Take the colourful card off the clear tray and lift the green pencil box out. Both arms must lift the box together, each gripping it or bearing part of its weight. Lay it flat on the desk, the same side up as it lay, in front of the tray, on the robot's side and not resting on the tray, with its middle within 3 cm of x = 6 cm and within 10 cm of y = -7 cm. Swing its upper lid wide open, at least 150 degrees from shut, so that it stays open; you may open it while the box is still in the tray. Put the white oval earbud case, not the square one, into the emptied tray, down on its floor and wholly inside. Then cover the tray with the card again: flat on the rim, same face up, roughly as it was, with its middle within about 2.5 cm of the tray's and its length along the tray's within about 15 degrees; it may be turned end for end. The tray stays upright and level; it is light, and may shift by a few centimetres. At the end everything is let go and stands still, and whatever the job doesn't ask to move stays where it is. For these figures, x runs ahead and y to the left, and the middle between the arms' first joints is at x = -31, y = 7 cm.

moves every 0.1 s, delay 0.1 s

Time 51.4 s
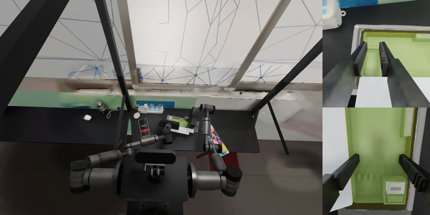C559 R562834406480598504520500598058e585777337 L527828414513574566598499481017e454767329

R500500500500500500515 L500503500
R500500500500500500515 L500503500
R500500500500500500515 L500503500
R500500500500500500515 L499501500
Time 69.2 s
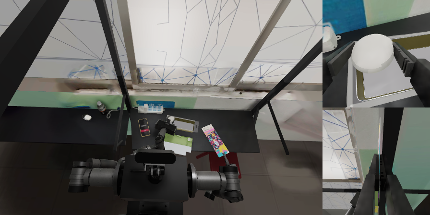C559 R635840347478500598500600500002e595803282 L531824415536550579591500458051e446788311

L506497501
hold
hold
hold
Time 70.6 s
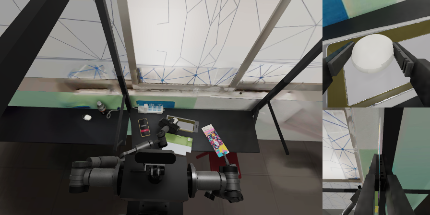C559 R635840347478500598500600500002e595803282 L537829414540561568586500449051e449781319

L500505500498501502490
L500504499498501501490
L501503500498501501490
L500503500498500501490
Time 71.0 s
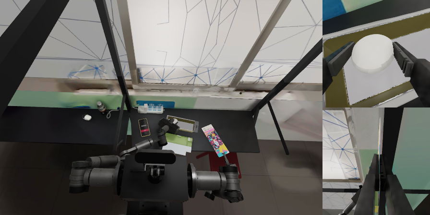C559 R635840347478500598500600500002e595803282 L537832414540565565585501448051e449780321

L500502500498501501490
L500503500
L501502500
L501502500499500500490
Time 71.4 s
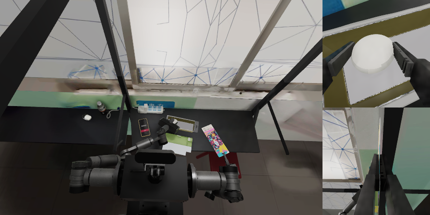C559 R635840347478500598500600500002e595803282 L536834414539567563585501447051e449778322

Le497497507
L500501500e497498506
L500502500
L500503500
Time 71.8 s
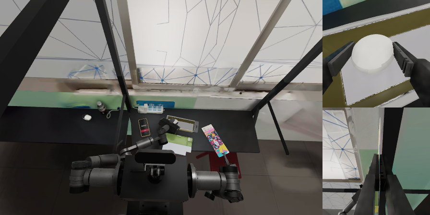C559 R635840347478500598500600500002e595803282 L537834414539567562585500447051e449777323

L500502500
L500502500
L500502500
L500502500
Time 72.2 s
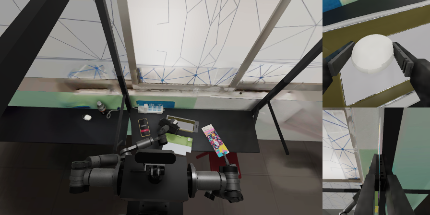C559 R635840347478500598500600500002e595803282 L537835414539568562585500447051e449777323

L500502500
hold
hold
hold
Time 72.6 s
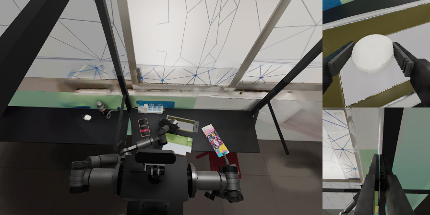C559 R635840347478500598500600500002e595803282 L537836414539568562585500447051e449777323

hold
hold
L500501500499500500514
L500501500499500500507
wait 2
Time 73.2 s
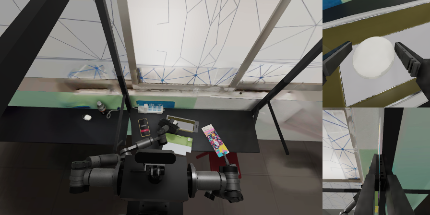C559 R635840347478500598500600500002e595803282 L536836414539568562585500447059e449777324

hold
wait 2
L500500500500500501507
L500499500500500501508
R500480500 L500483499506498496500
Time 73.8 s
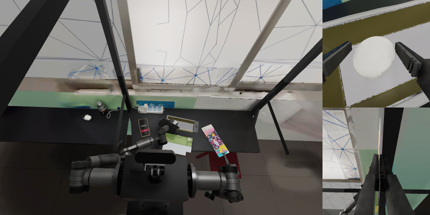C559 R635840347478500598500600500002e594803283 L536836414539568562585500447063e449778323

R500460500 L499469498513495493500
R499455501 L496468495514494493500
R499455501 L491472494512494494500
R494460506500498499499 L472485490506495497500
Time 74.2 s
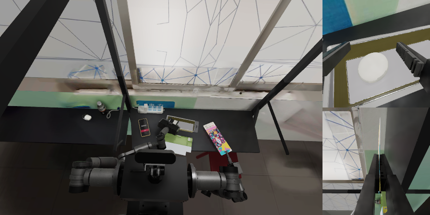C559 R635825347479501598500600499002e589802287 L536823413540553575588500453065e444785316

R490465510500496498499 L455497487501495500500e478527467
R477476523499489497499 L449500485500495501500e479525463
R467486533497482496499 L449504483499495500500
R463490537496480496499e504497512 L449502484499495500500
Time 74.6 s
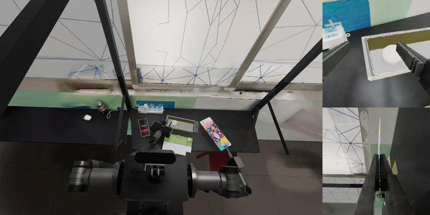C559 R627812355467503594503600498002e586801294 L518820408536549580591500459065e435796303

R462492539497480495499e504497513 L449501484499495501500
R460493539497480495499 L450502485499495501500e480512467
R462493539496481495499 L450501485500495500500e481510464
R461492539497480495499 L472503489499497500500
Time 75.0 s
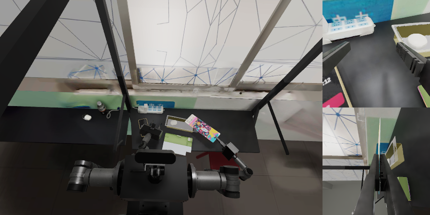C559 R610808371440511579511599495002e589799301 L496819402530549582594500466065e425802293

R462492540497480496499 L493502497
R462493539496481495499
R461493539497481495499 Le507499492
R462491540497480495499 Le509499490
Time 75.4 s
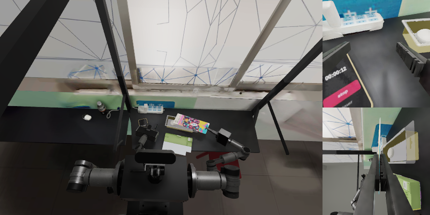C559 R593806388420520557519598494002e593794314 L490820400527550582595501468065e422803288

R463492539496480496499
R480495522499489497499
R496497505
hold
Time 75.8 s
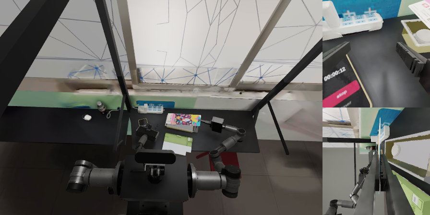C559 R582803401412525539526597495002e598786326 L491820400528550582595500468065e424803287

hold
hold
hold
hold
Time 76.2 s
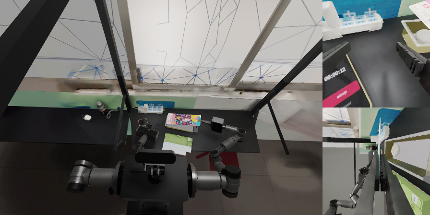C559 R582803401412525539526597495002e598786326 L491820400528550582595500468065e424803287

R496505500499500499499
R493510501499500497499
R492512501499500496499
R495507500
R498505500
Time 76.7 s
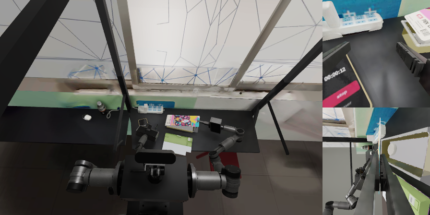C559 R580807401412529538529595494002e597787325 L491820400528550582595500468065e424803286

R499506500
R500504500500500498514
R500502500500500497509
R501507500499500494515
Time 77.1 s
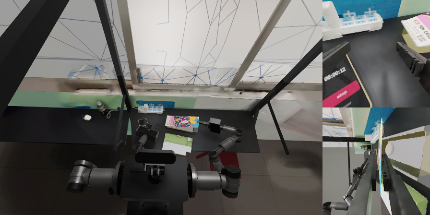C559 R579809401413531538531595494010e596787325 L491820400528550582595500468065e424803286

R502512500498500490510
R502514499498500490511
R501514499498500492506
R501514500498501492500
